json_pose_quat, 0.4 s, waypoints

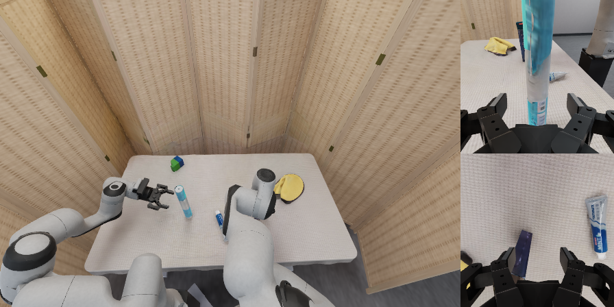R 375 -160 205, 9 2 -100, -16 99 1, 58. L 448 301 170, -11 -94 -32, -99 11 0, 76. Camera -84 -50 1098, 69 2 -73, 1 -100 -2
{"right": {"position": [0.375, -0.160, 0.205], "rotation": [0.047, -0.080, 0.996, 0.007], "gripper": 0.058}, "left": {"position": [0.448, 0.301, 0.170], "rotation": [0.436, 0.543, -0.605, 0.387], "gripper": 0.076}}

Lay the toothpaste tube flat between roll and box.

{"right": {"position": [0.379, -0.111, 0.176], "rotation": [0.054, -0.110, 0.992, 0.009]}, "left": {"position": [0.446, 0.298, 0.171], "rotation": [0.439, 0.542, -0.602, 0.388]}}
